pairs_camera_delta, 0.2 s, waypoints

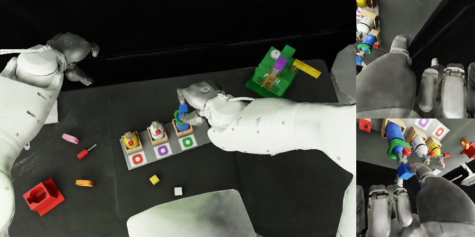R 15 -24 914, -27 29 92, 1 95 -30, 18, tips -49 -82 196, -47 -108 197, -27 -76 100, -7 -79 93, 14 -82 85. L -249 -143 909, 3 22 98, 9 -97 21, 66, tips -54 58 198, -53 136 199, -26 77 98, -6 78 94, 16 80 88. Camera 1028, 0 -33 -94

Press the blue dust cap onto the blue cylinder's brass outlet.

R: position x=+0 y=+2 z=+6 rotation rx=+0.1 ry=+0.2 rz=-0.6 grip=-18 thumb thumb_x=+0 thumb_y=+0 thumb_z=+0 index index_x=+0 index_y=+0 index_z=+0 little little_x=+0 little_y=+0 little_z=+0 | L: position x=+0 y=+0 z=+0 rotation rx=+0.0 ry=-0.2 rz=-0.2 grip=+2 thumb thumb_x=+0 thumb_y=+0 thumb_z=+0 index index_x=+0 index_y=+0 index_z=+0 middle middle_x=+0 middle_y=+0 middle_z=+0 little little_x=+0 little_y=+0 little_z=+0
